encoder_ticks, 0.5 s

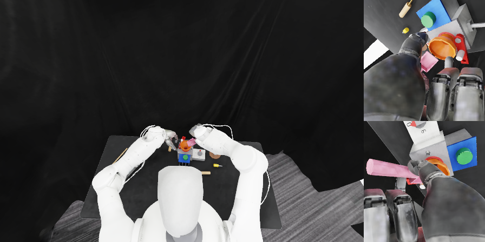R joints 122 -15 -51 73 -70 9 -11, 602 -100 189, 13 -15 -98, -97 -24 -9, 13, tips -30 -83 197, -30 -104 196, -19 -75 100, -1 -79 94, 18 -86 82. L joints 77 -30 25 78 -84 42 -27, 546 43 199, -17 -30 -94, 98 -1 -18, 49, tips -48 67 200, -47 125 199, -27 76 99, -7 78 93, 13 87 85. Camera -89 -5 1209, 64 0 -77, 1 -100 0
3440,1873,1469,2880,1246,2152,1925,13,-30,-83,197,-30,-104,196,-19,-75,100,-1,-79,94,18,-86,82,2927,1709,2335,2940,1090,2523,1743,49,-48,67,200,-47,125,199,-27,76,99,-7,78,93,13,87,85

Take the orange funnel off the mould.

3487,1598,1423,3102,1208,2005,2006,0,-30,-83,197,-30,-104,196,-19,-75,100,-1,-79,94,18,-86,82,3037,1803,2170,2862,938,2536,1842,73,-53,56,201,-53,138,200,-27,76,99,-7,78,93,13,87,85
